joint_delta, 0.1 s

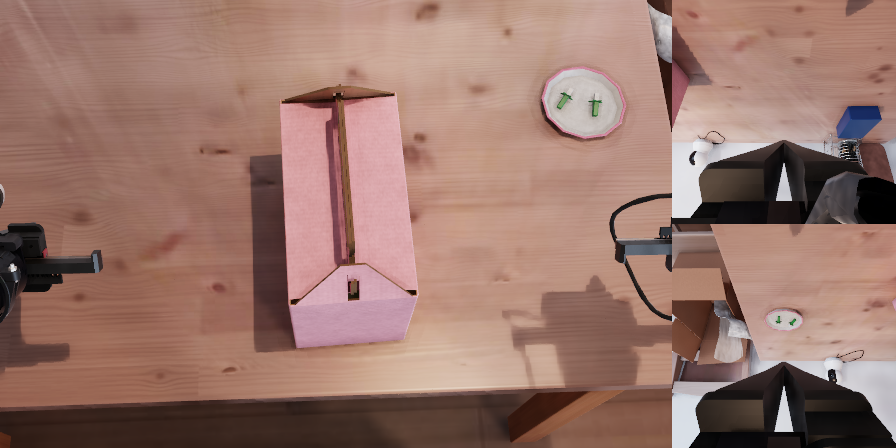R joints 2 54 50 -43 4 1, 275 -304 212, 68 -2 -73, 2 100 -1, 0. L joints -2 53 50 -42 1 0, 281 294 213, 69 -3 -72, 3 100 -1, 0. Camera -2 29 885, 39 -2 -92, -4 -100 0

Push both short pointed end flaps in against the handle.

R501500501509493498500 L500496501500490493500
